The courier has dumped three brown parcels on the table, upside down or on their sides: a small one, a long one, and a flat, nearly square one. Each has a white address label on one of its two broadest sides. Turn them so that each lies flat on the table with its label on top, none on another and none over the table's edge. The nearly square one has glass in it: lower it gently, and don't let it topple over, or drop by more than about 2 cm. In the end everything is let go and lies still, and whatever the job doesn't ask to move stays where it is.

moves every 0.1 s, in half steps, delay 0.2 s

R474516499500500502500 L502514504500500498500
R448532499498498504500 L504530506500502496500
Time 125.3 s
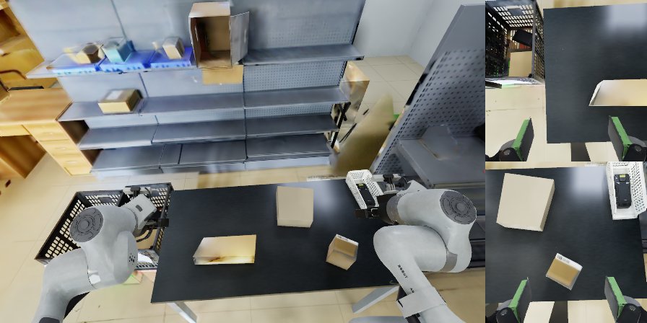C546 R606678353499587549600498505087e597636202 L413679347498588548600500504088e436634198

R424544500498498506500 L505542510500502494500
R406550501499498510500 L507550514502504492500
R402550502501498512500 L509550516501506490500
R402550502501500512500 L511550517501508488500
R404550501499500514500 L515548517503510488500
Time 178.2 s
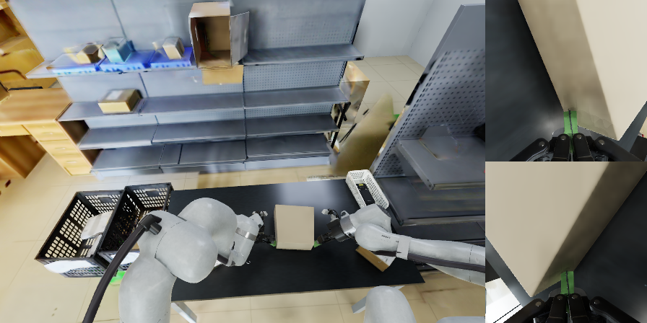C546 R575766360434575494570564533000e670660275 L529768362569573503569436467000e454627305

R468488422500494504500 L506472399502506494500
R470488434500494504500 L509472413504508494500
R473488441502494504500 L512472425504508494500
R473490447502494502500 L512472435504508494500
R475492451502494502500 L515472443504508494500
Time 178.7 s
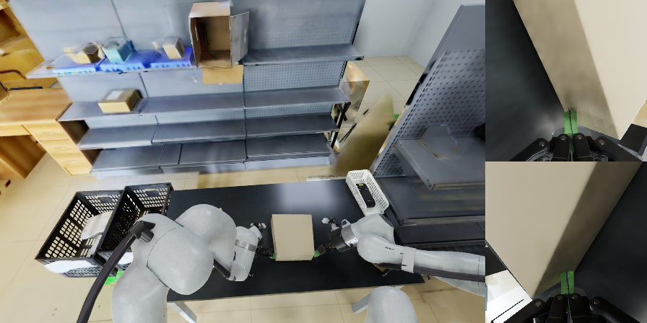C546 R573766349434575494569564533000e670658268 L527769349568573503570436468000e453623300

R477492453500494502500e497492476 L515472447504508494500
R477494455500494504500e499494476 L517474449506508494500
R478492457 L517474451506508494500
R478494457 L517474451504508494500
R478494457 L517474453504508494500
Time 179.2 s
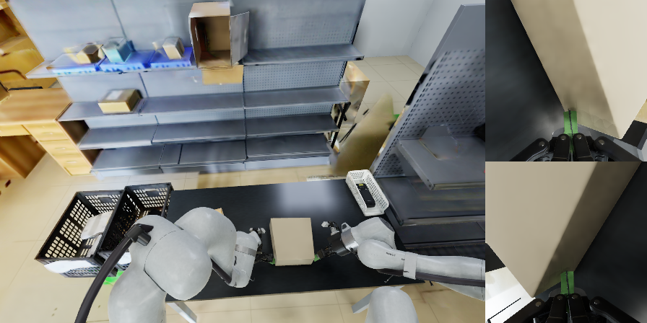C546 R572766346435575494569563535000e670657265 L526769344568573504570436469000e453622298

R478494463 L518474459504508494500
R478494467 L518474465504510494500
R480494471 L518474469504510494500
R480494471 L518474471504510494500
R480494473 L518474471504510494500
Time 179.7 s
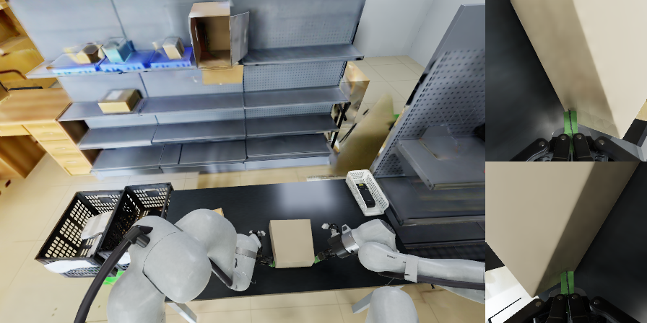C546 R572766344434575493569563535000e670657264 L526769342568573504570436469000e453622297

R480494473 L518474471504510494500
R480494473 L518472471504510494500
R480494473 L518472471504510494500
R480494473 L518472471504510494500
R480494473 L518472471504510494500
R480494473 L518472471504510494500
R480494473 L518472471504510494500
R480494473 L518472471504510494500
R500500500500500500500 L500500500500500500500
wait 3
R500502496
R500502496e500500500
R510502497 L492498502
R518502499e499498490 L482496505500504500500
R521502509498498502500 L483486517498508500500
R523502515 L481480527498512500500
R523502519 L484474533496512498500
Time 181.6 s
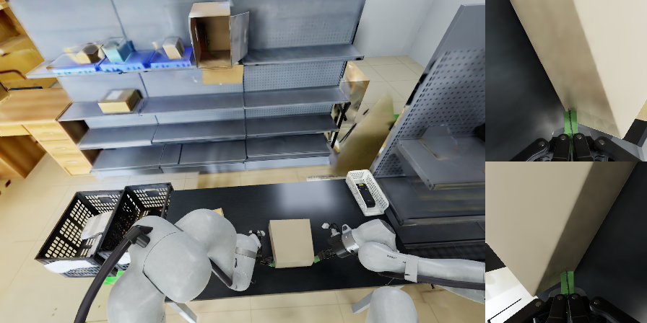C546 R572766345434575494569563535000e670657264 L526769343568573503570436469001e453622297

R517502517 L487478525498508498500
R511500511494498504500 L491482515
R500500508494498504500 L496488504
R496500506494498504500 L502490500
R492500504494500504500 L508490500
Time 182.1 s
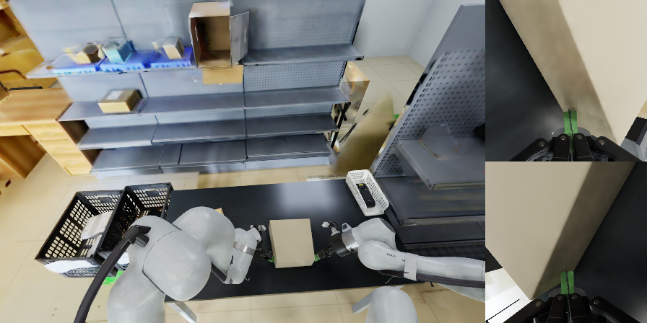C546 R573766346435576494569563536000e670657265 L526767347568574500570436467001e452622297

R486500503494500504500 L514490499
R482498501494500504500 L520490499
R480498501494500504500 L522490499
R480498499494500504500 L522490499
R480498499494502504500 L522490497
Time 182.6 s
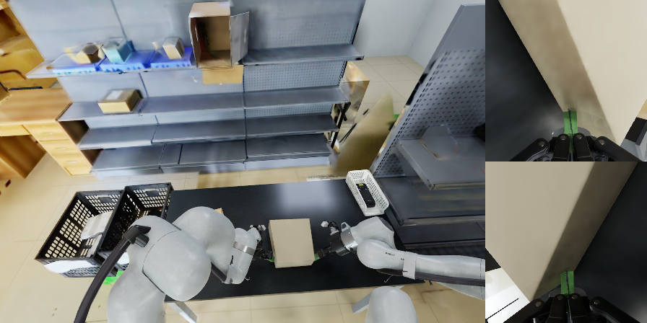C546 R572766347435576494569562536000e670657267 L526767347568574500570436468001e452622297

R480498499494502504500 L522490497
R482498497494502506500 L522490497
R482498497494502506500e506516508 L522490497
R482498497494502506500 L522490497
R482498497494502506500 L522490497
R482498497494502506500 L522490497
R482498497494502506500 L522490497
R482498497494502506500 L522490497
R482498497494502506500 L522490497
R482498497494502506500 L522490497
R482498497494502506500 L522490497
R480468503494500506500 L522464503
R480440509494500506500 L523436511
R479404523494500506500 L521398525
R480374531494500506500 L522364535502504494500
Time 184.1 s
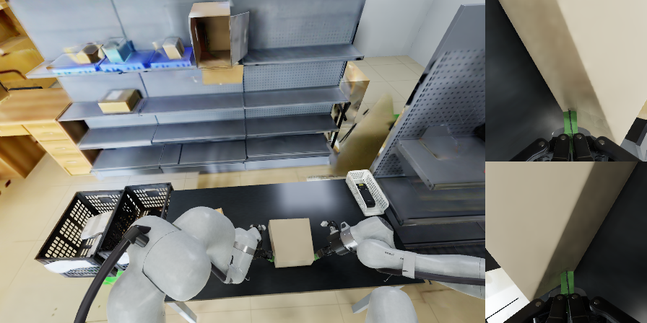C546 R572765348436576494570562537000e669656266 L526767348567575499571437468001e451621296

R478358531494502508500 L520336539504502492500
R479392515494502508500 L519362525503504490500
R477392513493500510500 L519360517501506490500
R470382496493500514500 L514360491498508492500
R465358488491500515500 L511350473496508492500
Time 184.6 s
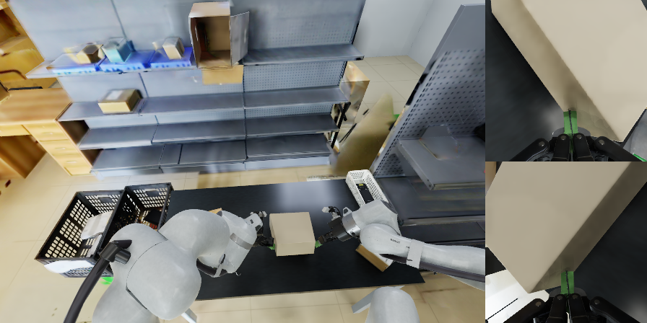C546 R573747356438579495572559537000e667652263 L527749357566575503572438468001e447615287

R465362480477500515500 L508356461481508491500
R464374474463502516500 L507366450467508492500
R463406486451502515500 L506402458454508493500
R462434500445502515500 L505434476448506493500
R463456524441500513500 L507462510446506495500
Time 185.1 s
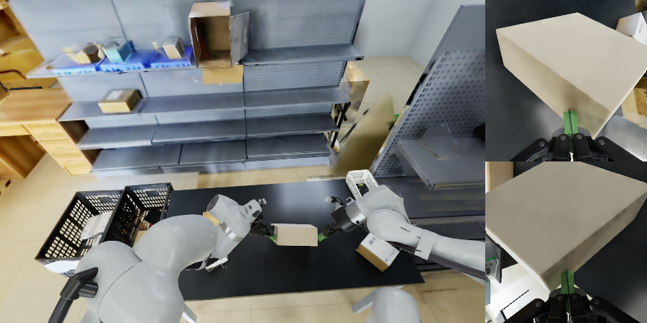C546 R572729354438577484572564526000e666650264 L526728354568573490570432478000e442612279

R464470544439498511500 L508480538444504495500
R470480570440498509500 L512494569446504495500
R475482590444500505500 L515504589448504495500
R481484583454500505500 L519506587458506494500
R485494587462500502500 L523512589466506496500
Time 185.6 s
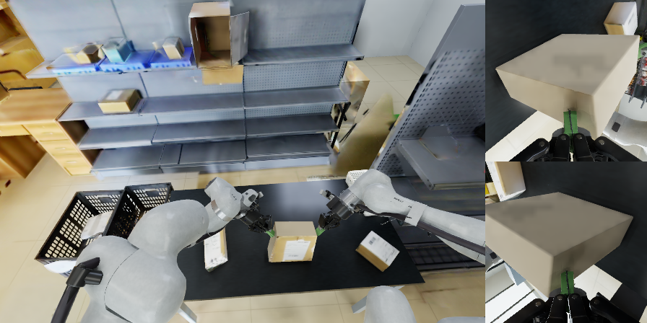C546 R570727362435566462570571505000e664652282 L524724360569566470569427499000e441615287

R487502587470500504500 L527516587474506495500
R491506583474502503500 L528516579478506497500
R491512585480502505500 L528524577484506497500
R487518585484502507500 L526530577488506499500
R485518581487502511500 L522530573492506498500
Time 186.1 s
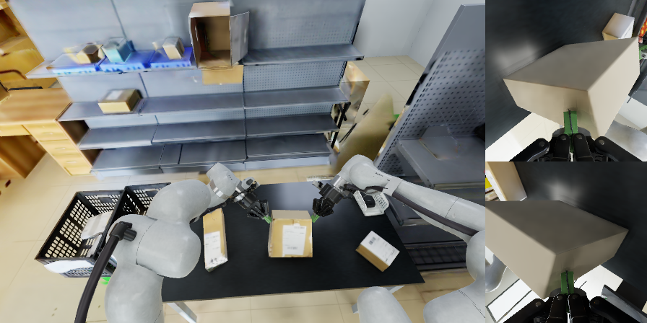C546 R570731378438562452572569495000e657655304 L523728377570560461568427511000e443626307

R481526581489502513500 L520536571494506496500
R481534583491502515500 L518538571494506496500
R480536579493502516500 L518536565496506496500
R480544577495500516500 L516544563496506496500
R480552575497500516500 L516552563496504496500
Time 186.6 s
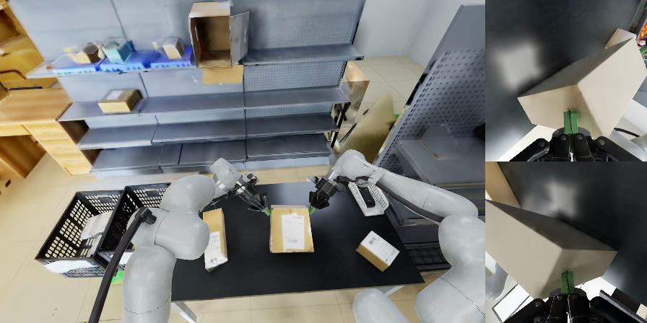C546 R570739391438562451574567491000e650661317 L524738391570559459568428511000e445638319

R479540559497498514500 L517538547496504496500
R481540553497498514500 L516538539496504496500
R481540547497498514500 L516536535496504496500
R480538541499498512500 L516536531496504498500
R480538539499498512500 L516536527496504498500
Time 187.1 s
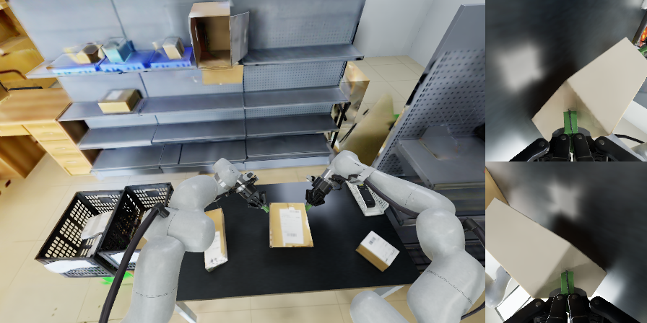C546 R570749401438560450573568490000e645670326 L524749401570559459568428511000e447651328

R482536533499498512500 L515532523496504496500
R482532529499498512500 L517530519496504496500
R481532527499498512500 L517528517496504496500
R481530525499498512500 L517526515496504496500
R481528523499498512500 L517526513
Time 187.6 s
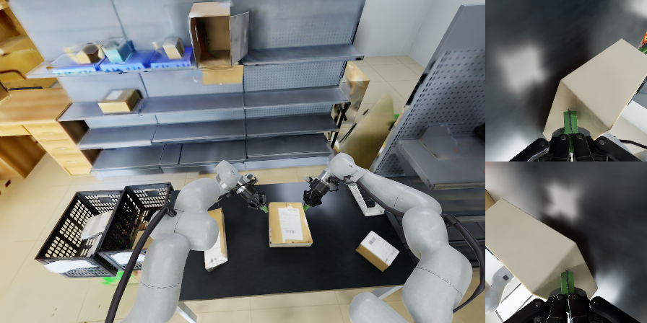C546 R570760406438561450573567491000e641678331 L524759406569559458568428511000e447662333

R481528521499500512500 L517524513
R481528519499500512500 L517524511
R481528519499500512500 L517524511
R497518516499500512500 L502512508
R511516515499500512500 L486510507
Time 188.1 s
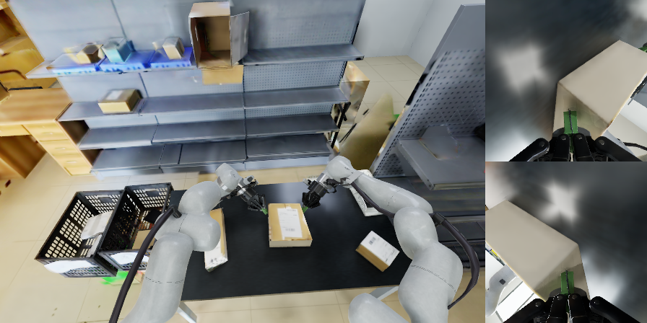C546 R570765408438560450573568491000e638683333 L524765407569558457568427511000e448669335

R523512513499500510500 L476504503
R533508510498500508500 L466498502
R547476509498498508500 L452470501
R562446506500498506500 L438442501
R568402506e517462487 L430398500
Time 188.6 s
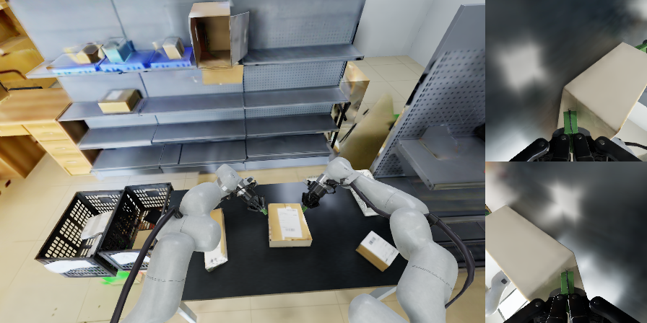C546 R570768409436558450571570490000e637685334 L523767408569558457568427512001e447670335

R570366506 L426362494
R562386499 L433384488
R552416495 L445422481
R540454492 L455464477
R527476488494500504500 L460492474496502504500
